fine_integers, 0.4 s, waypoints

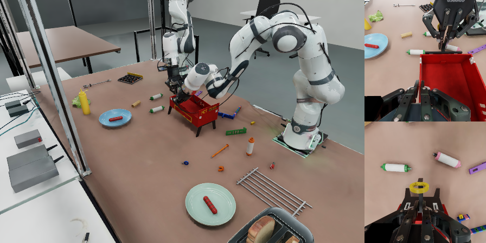R 302 -172 145, 2 20 -98, -100 5 -1, 10. L 381 -51 137, -3 -60 -80, -100 5 0, 5. Camera 1126 908 806, -53 -65 -55, -78 63 0
30241,-17184,14471,-20608,21639,1971,970,38083,-5075,13749,17998,-18907,6013,477

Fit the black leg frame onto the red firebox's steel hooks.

30088,-16887,14297,-20610,21624,1971,7,38059,-5102,13721,17990,-18909,6009,1
